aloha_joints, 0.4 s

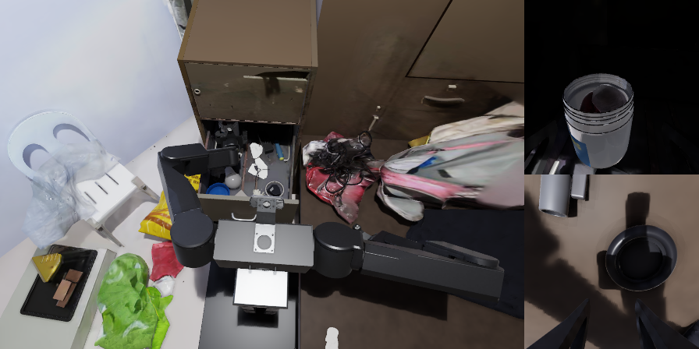R joints -54 102 115 -126 -51 -1 39, 93 -421 79, 1 0 -100, 65 -76 0, 43. L joints 69 -27 -103 80 119 57 38, 621 194 143, 96 15 -22, 15 -99 -1, 99. Camera -197 -2 1278, 46 2 -89, 7 -100 1
[1.197, -0.467, -1.801, 1.395, 2.083, 1.001, 0.669, 0.99, -0.938, 1.775, 2.012, -2.192, -0.889, -0.020, 0.678, 0.43]

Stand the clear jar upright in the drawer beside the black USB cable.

[1.159, -0.345, -1.717, 1.021, 1.997, 0.888, 0.540, 0.99, -0.938, 1.775, 2.012, -2.192, -0.889, -0.020, 0.678, 0.44]
